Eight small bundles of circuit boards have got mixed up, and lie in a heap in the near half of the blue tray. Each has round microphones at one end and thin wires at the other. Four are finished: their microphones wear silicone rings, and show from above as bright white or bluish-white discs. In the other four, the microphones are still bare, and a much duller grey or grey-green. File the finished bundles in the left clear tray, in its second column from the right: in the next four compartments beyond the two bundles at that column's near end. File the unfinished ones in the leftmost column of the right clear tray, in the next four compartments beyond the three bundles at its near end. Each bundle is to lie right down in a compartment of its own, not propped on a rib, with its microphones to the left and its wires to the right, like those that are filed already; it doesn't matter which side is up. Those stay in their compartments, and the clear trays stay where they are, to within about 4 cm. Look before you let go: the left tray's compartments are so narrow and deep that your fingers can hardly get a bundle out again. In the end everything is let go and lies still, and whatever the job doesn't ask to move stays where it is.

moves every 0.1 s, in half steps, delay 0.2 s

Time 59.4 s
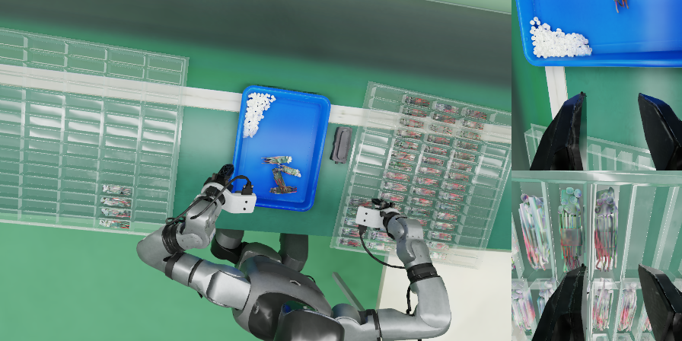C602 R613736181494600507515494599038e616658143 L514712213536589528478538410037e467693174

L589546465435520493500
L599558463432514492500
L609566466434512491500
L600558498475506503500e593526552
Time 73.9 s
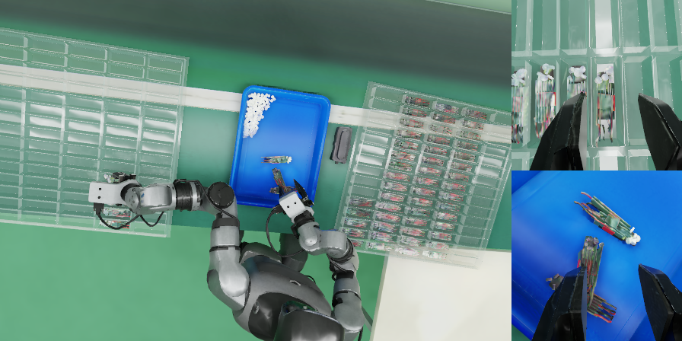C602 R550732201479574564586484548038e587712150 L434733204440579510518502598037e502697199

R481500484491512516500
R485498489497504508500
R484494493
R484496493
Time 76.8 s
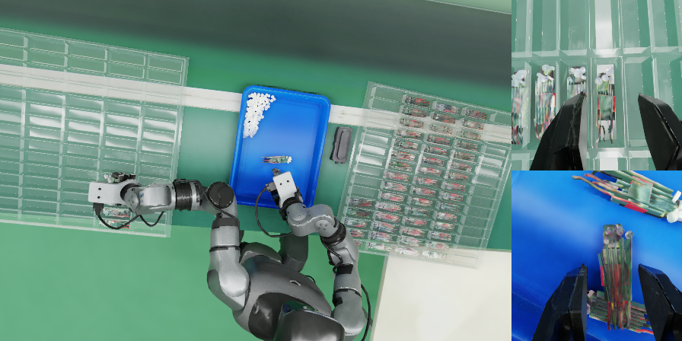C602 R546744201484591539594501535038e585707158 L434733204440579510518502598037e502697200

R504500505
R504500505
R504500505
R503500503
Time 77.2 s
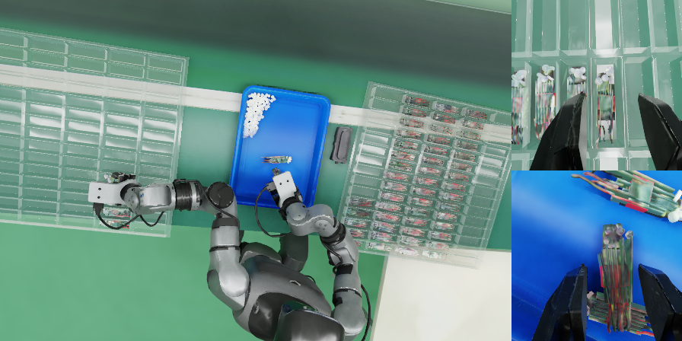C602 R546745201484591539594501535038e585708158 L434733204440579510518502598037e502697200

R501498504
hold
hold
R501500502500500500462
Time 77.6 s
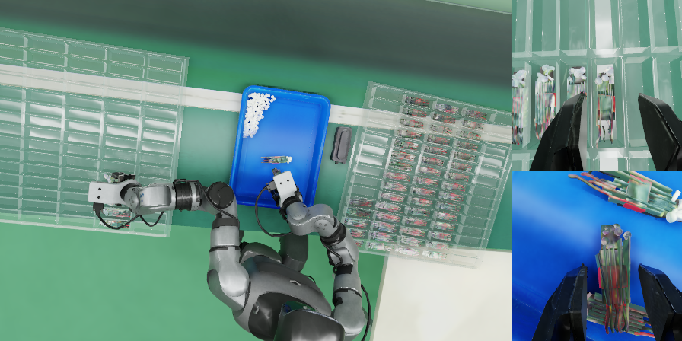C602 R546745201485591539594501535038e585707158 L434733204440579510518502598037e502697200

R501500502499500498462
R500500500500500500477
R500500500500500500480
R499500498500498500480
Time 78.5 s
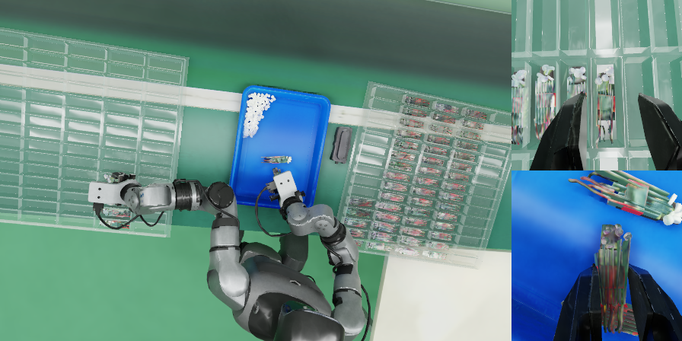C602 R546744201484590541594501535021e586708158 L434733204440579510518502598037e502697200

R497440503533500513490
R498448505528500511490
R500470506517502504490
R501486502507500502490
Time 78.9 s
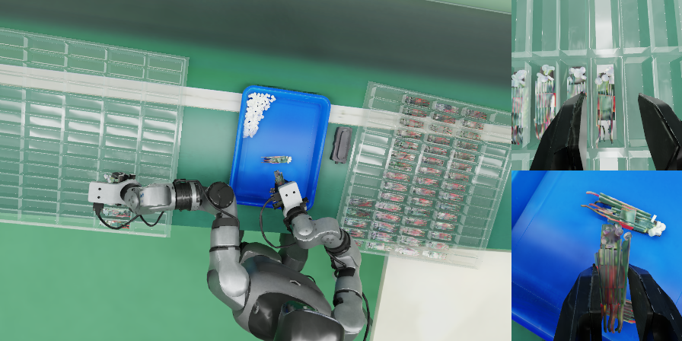C602 R546735201478580555594501535021e588709154 L434733204440579510518502598037e502697200

R503498501
hold
hold
hold
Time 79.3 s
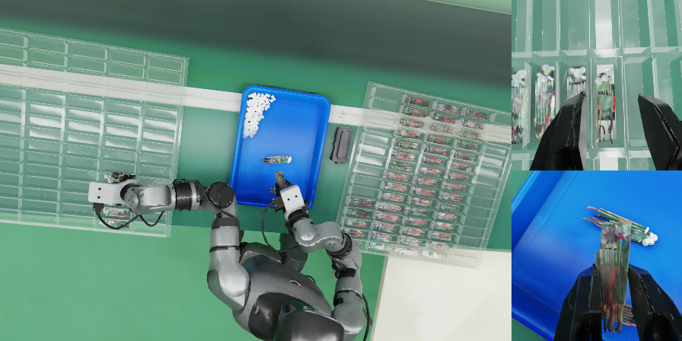C602 R546732202477577560594501535021e589709153 L434733204440579510518502598037e502697200

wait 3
R514496503500488494490
R528488506502476489490
R548480507501462480490
R558476505500452478490
R561480502499454481490e569430507
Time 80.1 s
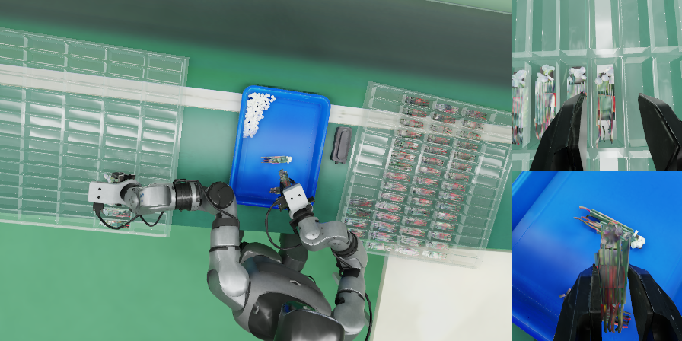C602 R550730203475578558588494546021e595704155 L434733204440579510518502598037e502697200

R562484504502460482490e571428494
R557486503503464486490
R551486504505462490490
R568486504506460489490
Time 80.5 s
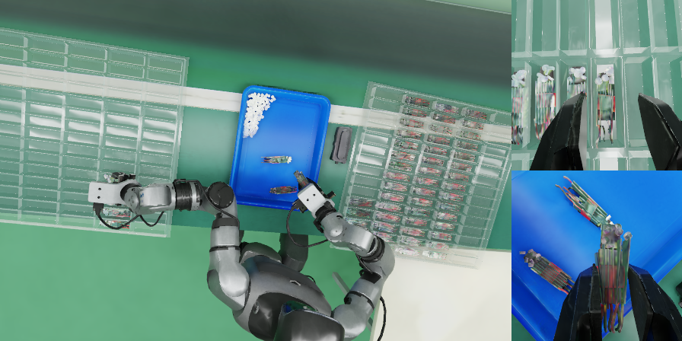C602 R561728203471581550574486566021e605694155 L434733204440579510518502598037e502697200

R579486504506456489490
R589492497507452491490
R596496493508450493490
R604504485507454495490
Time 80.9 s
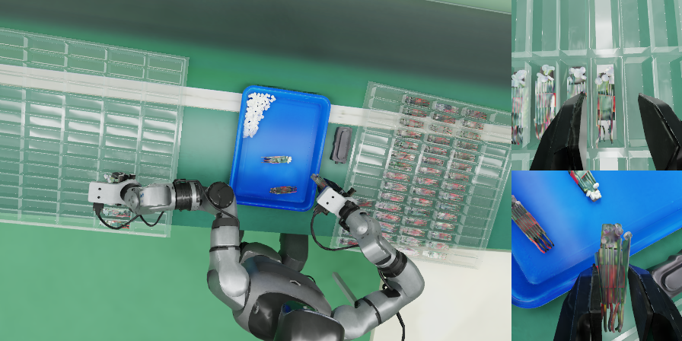C602 R574727201465583543556482581021e615681147 L434733204440579510518502598037e502697200

R608508479504456499490
R609518472503462501490
R614524466501468502490
R596528465499476503490
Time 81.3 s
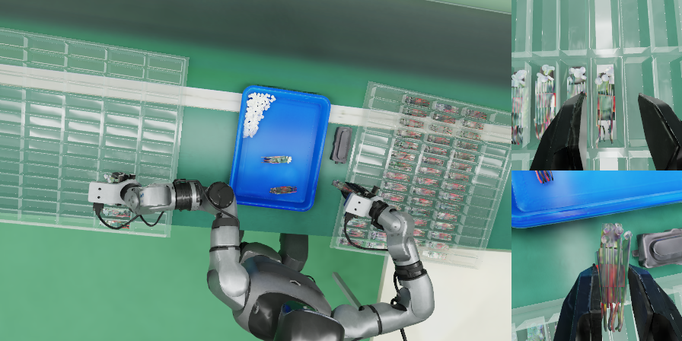C602 R594730196453583531530482594021e618678138 L434733204440579510518502598037e502697200

R576528470500482504490
R554520479500488504490e488534520
R542512488
R528502495
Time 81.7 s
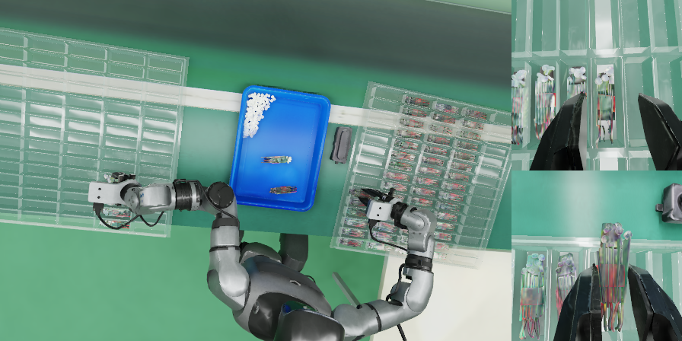C602 R605736190447582521517486597021e617682139 L434733204440579510518502598037e502697200

R520496501
R510494503
R508494505
R507492506
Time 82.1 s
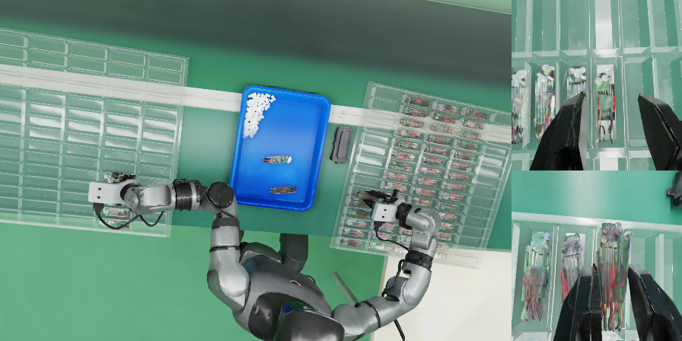C602 R608737189446582520515486598021e616685140 L434733204440579510518502598037e502697200

R508492505
R506494504
R506494504
R505496502
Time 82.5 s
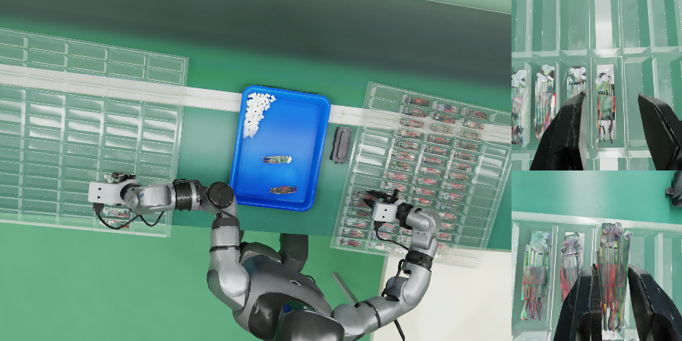C602 R609737189446581520516486598021e616685140 L434733204440579510518502598037e502697200

R503496503
hold
hold
hold
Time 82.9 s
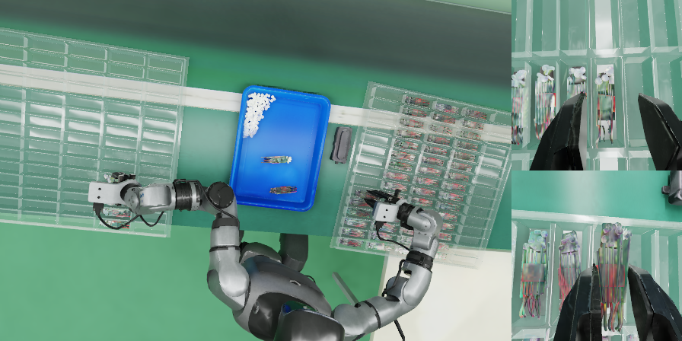C602 R609737189446581522516485598021e616685140 L434733204440579510518502598037e503697199

hold
R500506500 L502494499499508509500
R502512499500498500490 L503488501499518515500
R501520497 L511474506499540530500
R499524498 L520464514503558540500
R499524496 L545464532504578539500
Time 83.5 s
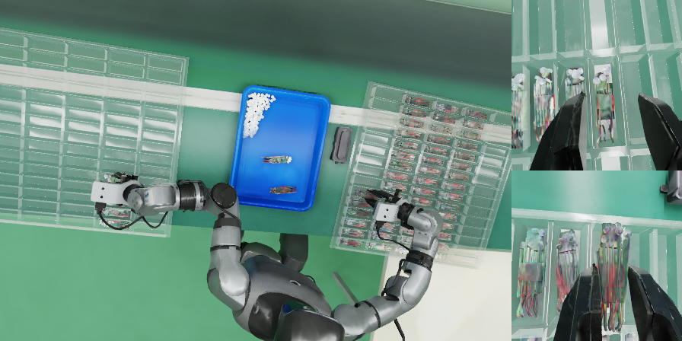C602 R610737190446581522517484597021e616686141 L435733204437576515526503596037e505701197

R499524496 L561462547507588536500
R499520496 L582472560508594525500
R499518496 L593478567507596517500
R497512497497498499514 L606482568504596509500
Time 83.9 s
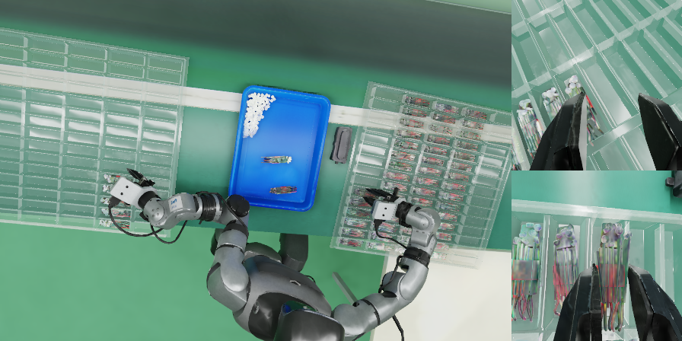C602 R610740190446581522516484597021e615688143 L443729210438563547567511574037e512713186

R497508497497498499506 L616486566500594506500
R497490497 L625488561499590503500e487518462
R497476497 L627490556496588501500e480514471
R495464498 L628492547493584498500
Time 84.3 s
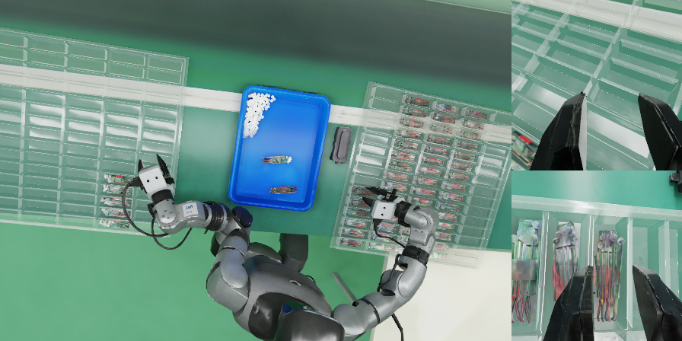C602 R610741190446581522516484597027e615688143 L464726224477560577597515518037e512719175

R493462498 L626492541491580499500
R492476501499498503512 L632496530489578498500
R494490500499498503512 L645500525487580494500
R496500501499500503506 L647500507481580496500
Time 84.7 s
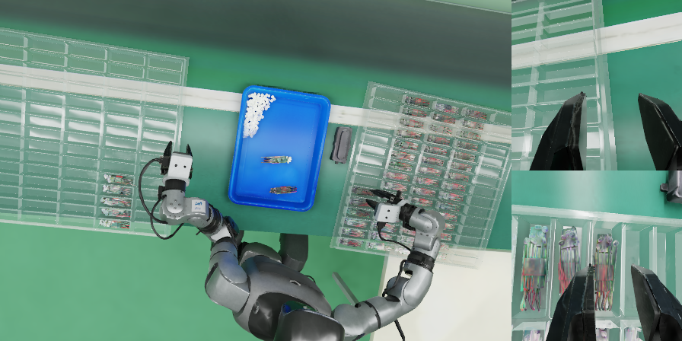C602 R610735189447582522516484598029e616685140 L482725231509563577595518474037e503721171

R496502501 L640500495477580502500e429458538
R496502501e501490504 L631500473473580508500
R496502501e501490504 L626498459472580511500
R497504497 L603502438473578519500
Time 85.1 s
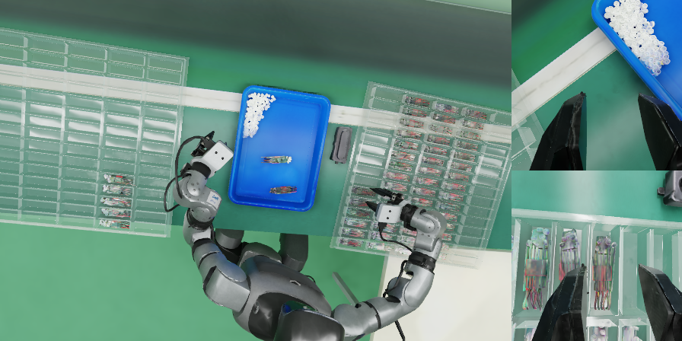C602 R610734189446581522516485598038e617684140 L508723233542572555567516428037e488715174

R500506496 L586508423472578528500
L577522427485562527500
L576530440493548522500
L576534464492532518500
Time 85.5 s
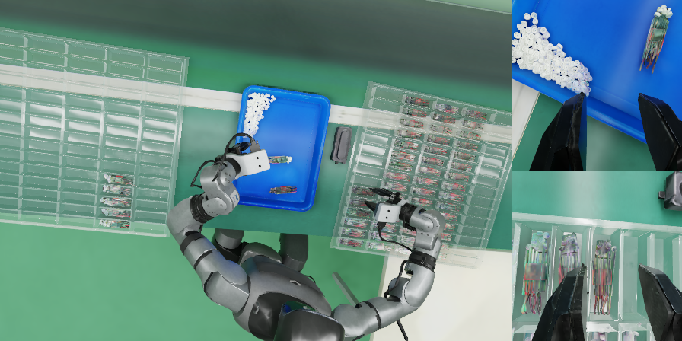C602 R609735189445581521515485598038e617683141 L526725222548586519521510403037e483704185

L574526491486520518500e562468560
L553520505486512518500e554464550
L531520503484508515500
L515508505493502505500
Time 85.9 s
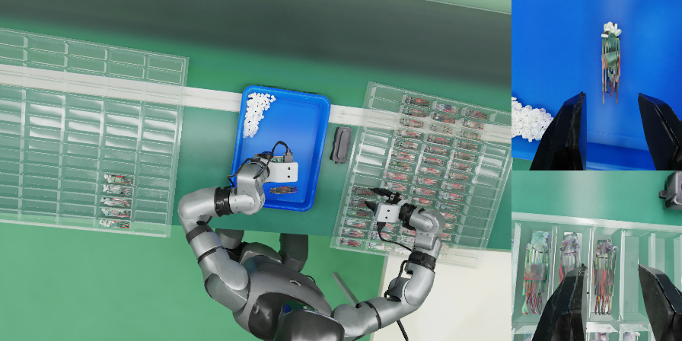C602 R609735189445581521515485598038e617683141 L541731215535594500494502400037e490699194

L513492510
L511482513503496492500
L513480516505496490500
L513478516505496490500
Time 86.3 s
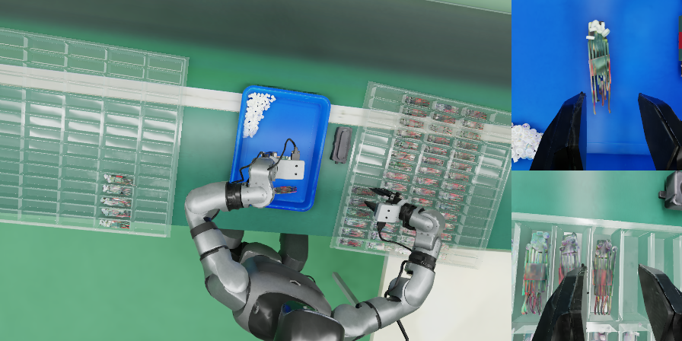C602 R609735189445581521515485598038e617683141 L541735214529596494491497400037e494697197

L513478516505496490500
L510482513503496492500
L505488509502496495500
L504494505
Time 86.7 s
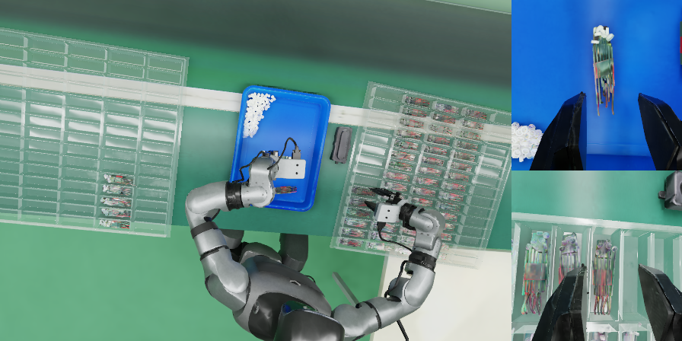C602 R609735189445581521515485598038e617683141 L542734215531595496492498400037e494697197

L503496501
hold
hold
hold
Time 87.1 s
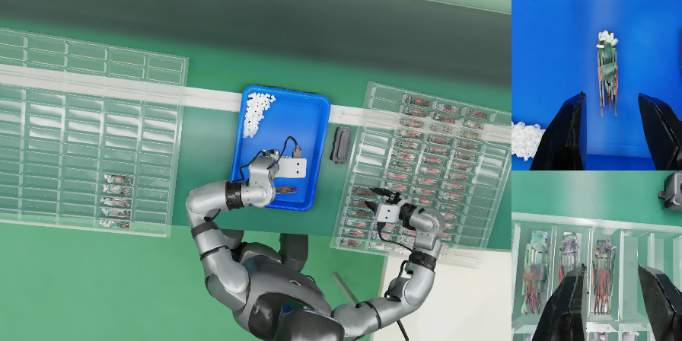C602 R609735189445581521515485598038e617683141 L543733216533594496493499400037e494697197

hold
L504514500500498500500
L511528500500494500500
L513542499500494500500
L510546503500494500500
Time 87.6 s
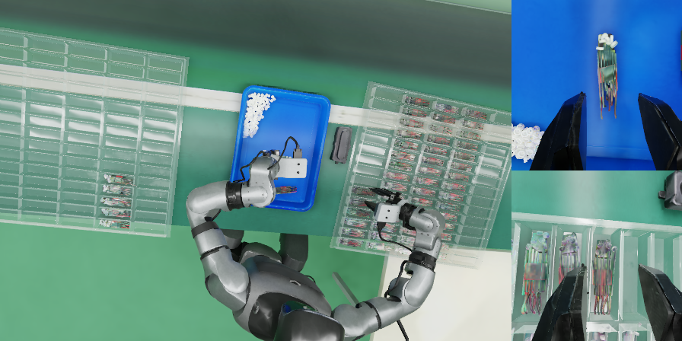C602 R609735189445581521515485598038e617683141 L544733215533594496494498400037e495698197

L508548503
L506544504e503516490
L503534503e500508494
L503526497
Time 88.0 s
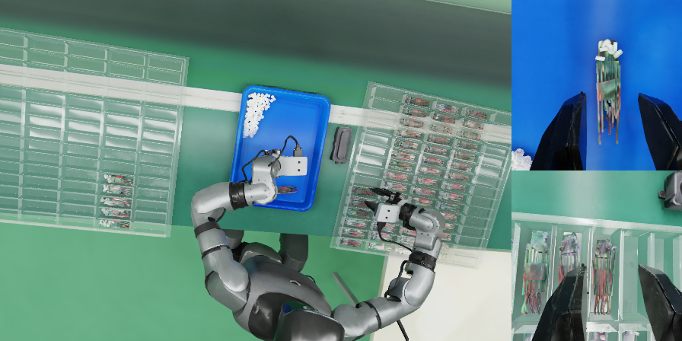C602 R609735189445581521515485598038e617683141 L546741215534594498497498400037e497703195

L502518495
L502512493
L500508494
L499506492
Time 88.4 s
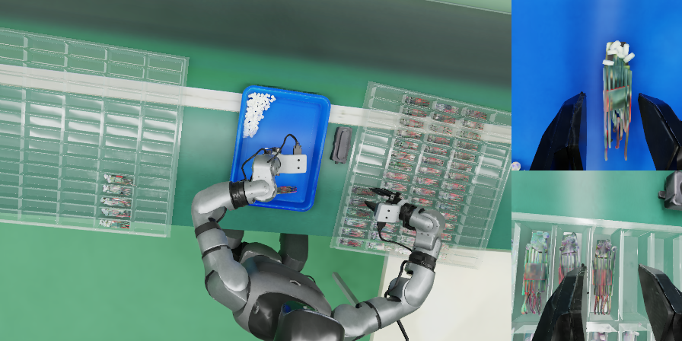C602 R609735189445581521515485598038e617683141 L547745216534594499498499400037e497704194

L500506494
L500506494
L500504496
L499502496
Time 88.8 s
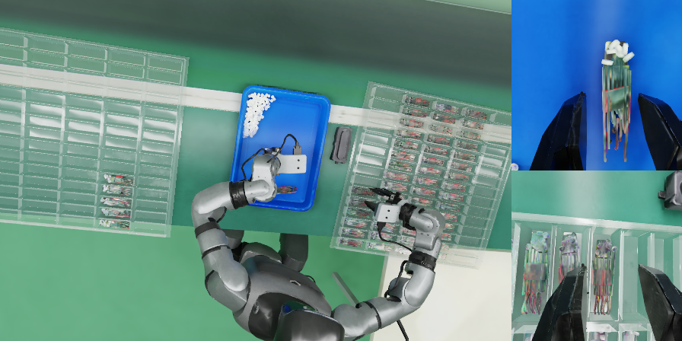C602 R609735189445581521515485598038e617683141 L547745216534594498497499400037e497704194

hold
hold
hold
L500500500500500500463
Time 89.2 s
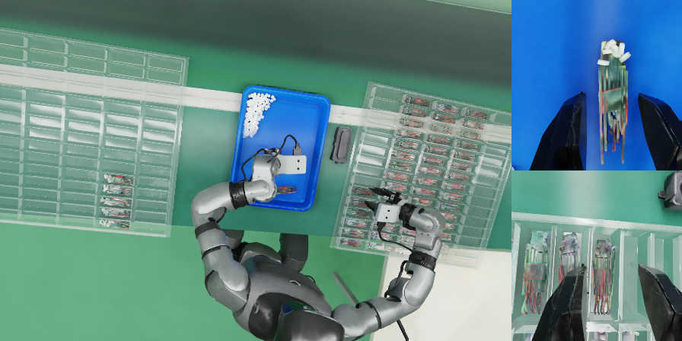C602 R609735189445581521515485598038e617683141 L546745215534594497497498400037e497704194

L498500501501500502462
L498500501500500500478
L499500503502500499482
L501500502502500499482
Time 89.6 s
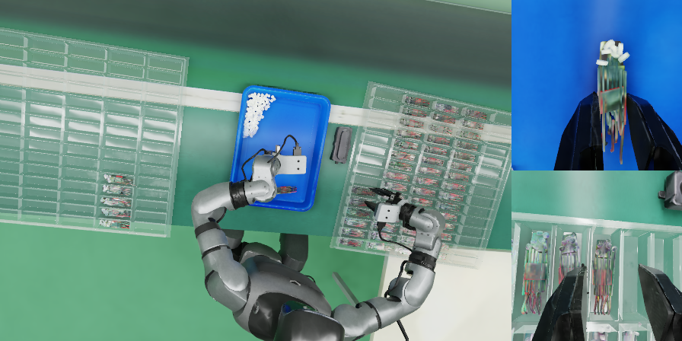C602 R609735189445581521515485598038e617683141 L546746215533594497497498400019e497704194

L501500502500498500482
L498486501
L496474501
L496452500
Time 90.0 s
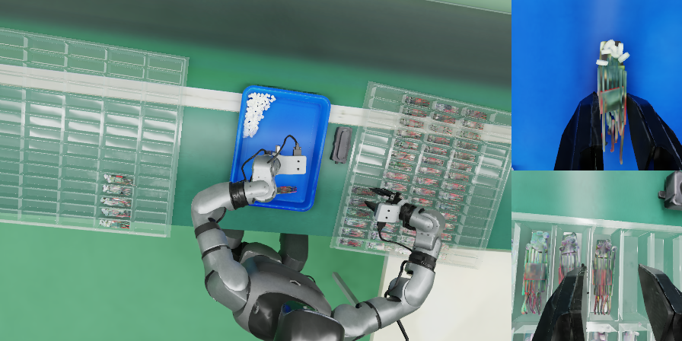C602 R609735189445581521515485598038e617683141 L546745215533594498497499400019e497704194

L495440498
L494446496
L495458493
L498478494
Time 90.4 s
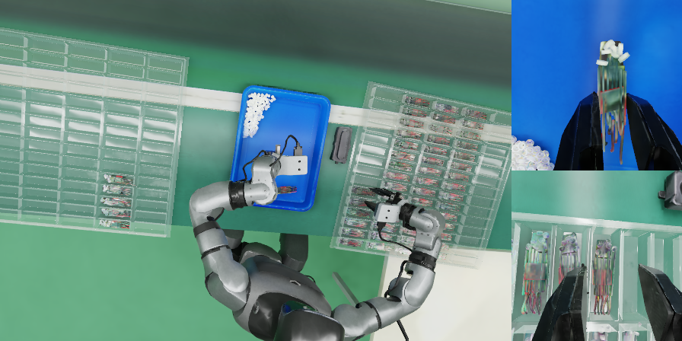C602 R609735189445581521515485598038e617683141 L545737216533594499498500400019e496699197

L500490496
hold
hold
hold
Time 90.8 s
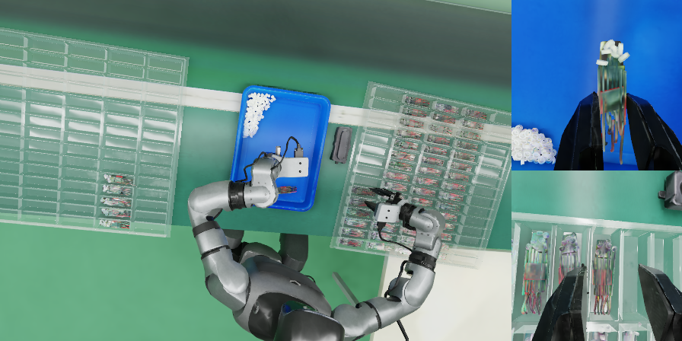C602 R609735189445581521515485598038e617683141 L545733216533594498498499400019e496697198

hold
L488492507507496495490
L473486513513490489490
L445474530531478479490
L428464545546468476490
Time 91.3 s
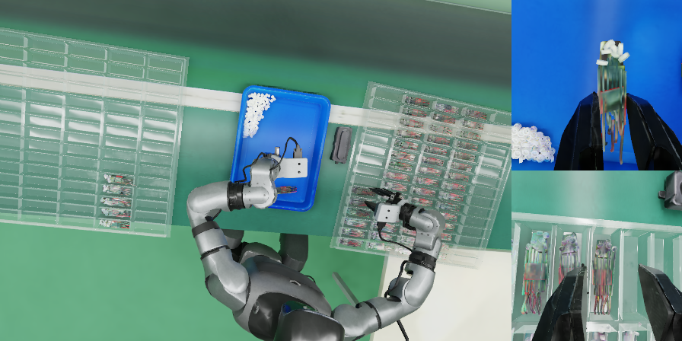C602 R609735189445581521515485598038e617683141 L543733215534594499499499400019e493697196

L407456560559460481490
L397450570566454487490
L385454575561440491490
L380460573553430492490
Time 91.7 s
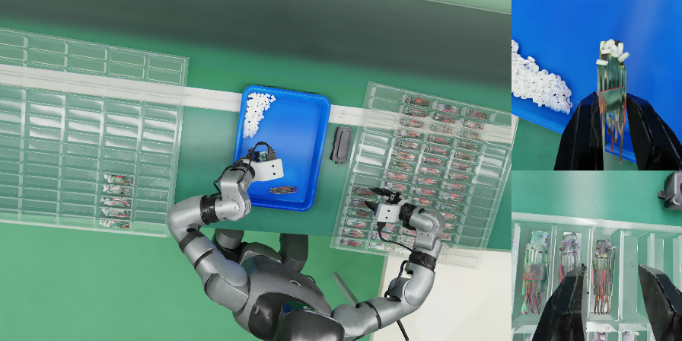C602 R609735189445581521515485598038e617683141 L529731221540587527519520404019e481703186

L378460561543420483490
L370460546536414477490
L366470531533412474490
L362482521529410476490
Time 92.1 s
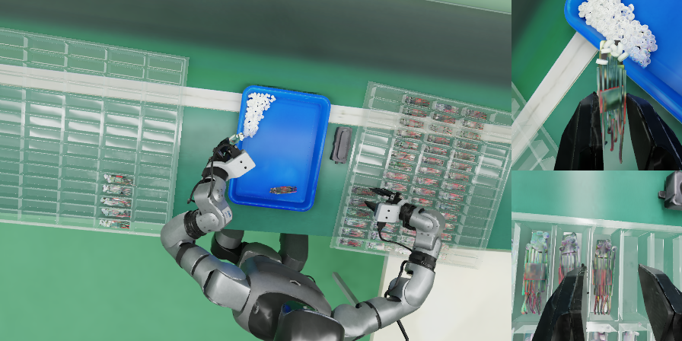C602 R609735189445581521515485598038e617683141 L509726231527572563558540429019e478709173

L361498507525408477490
L358504500521408477490
L360512488515408477490
L363514480511408479490
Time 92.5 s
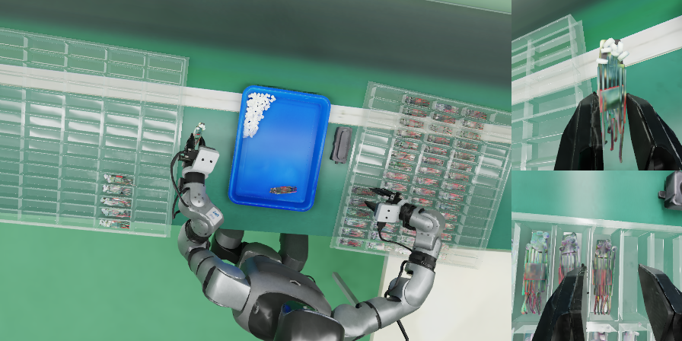C602 R609735189445581521515485598038e617683141 L487724235499558582592533478019e487718166

L369522467506406476490e570508541
L374528457501406476490e565494556
L378532447497406475490
L382530441492408475490
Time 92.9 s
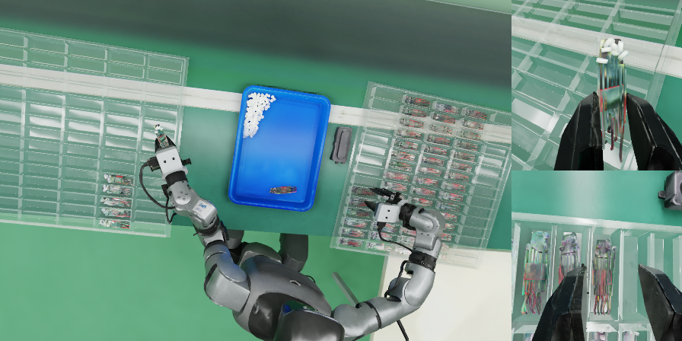C602 R609735189445581521515485598038e617683141 L465726233463555575593515535019e499720171

L395534434489410472490
L404532430487412471490
L422532432485422474490
L435526437485432478490e485428566
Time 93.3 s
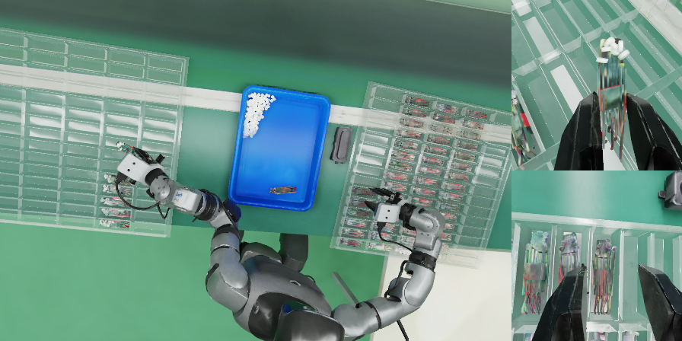C602 R609735189445581521515485598038e617683141 L446731223439566544559500581019e505714185

L455516455486452486490e486442546
L466506468489468494490
L476496483490486502490
L482484498494496507490
